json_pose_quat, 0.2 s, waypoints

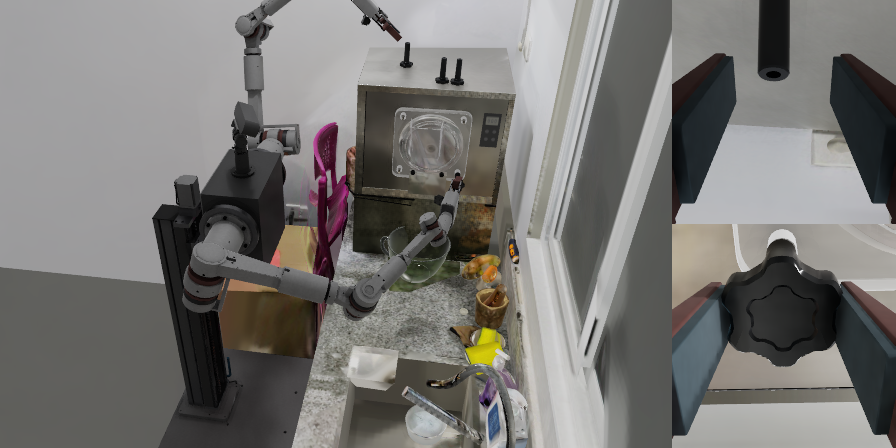R 680 279 574, 17 98 1, 1 -1 100, 40. L 437 551 969, 70 15 -70, -21 98 0, 39. Base. Head 24 24. Camera 574 -1526 1631, -13 81 -56, 99 16 0
{"right": {"position": [0.680, 0.279, 0.574], "rotation": [0.059, 0.065, 0.702, 0.707], "gripper": 0.040}, "left": {"position": [0.437, 0.551, 0.969], "rotation": [0.383, -0.095, 0.918, 0.040], "gripper": 0.039}, "base": [0.000, 0.000, 0.000], "head": [0.420, 0.420]}

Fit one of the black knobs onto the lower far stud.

{"right": {"position": [0.680, 0.280, 0.574], "rotation": [0.056, 0.063, 0.704, 0.705], "gripper": 0.054}, "left": {"position": [0.442, 0.550, 0.961], "rotation": [0.384, -0.095, 0.917, 0.040]}, "head": [0.418, 0.421]}
